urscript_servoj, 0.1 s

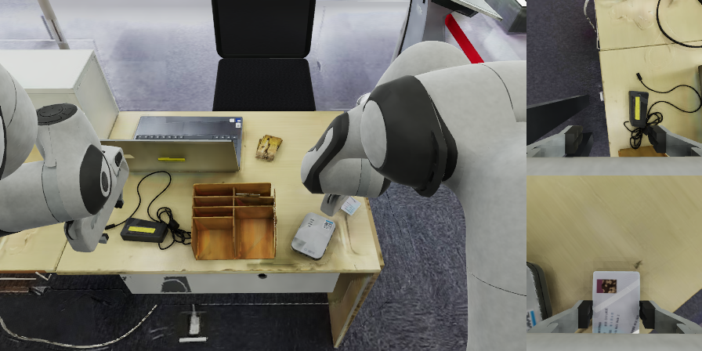R joints 11 43 -6 -117 14 160 -12, 575 -218 30, 1 1 -100, 77 -64 0, 50. L joints -31 6 37 -152 -9 156 -24, 419 315 170, -1 1 -100, 99 -11 -1, 73. Camera -1 5 807, 65 -1 -76, -1 -100 1
servoj([0.1880, 0.7485, -0.1127, -2.0418, 0.2392, 2.7878, -0.2024]) # right
rq_move(91) # right
servoj([-0.5332, 0.1089, 0.6531, -2.6453, -0.1507, 2.7192, -0.4197]) # left
rq_move(15) # left

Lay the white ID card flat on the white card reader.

servoj([0.2330, 0.5998, -0.1514, -2.1359, 0.2142, 2.7150, -0.1827]) # right
rq_move(106) # right
